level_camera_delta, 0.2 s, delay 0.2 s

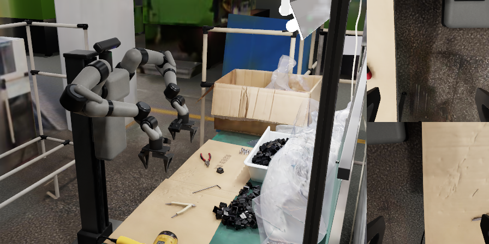R -111 758 1520, 0 100 -3, 92 -1 -38, 89. L -3 773 1871, -2 100 -1, -94 -2 35, 89. Base. Camera 860, 0 34 94, 100 0 0

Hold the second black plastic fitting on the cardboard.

L500500500500500500499 B519494500
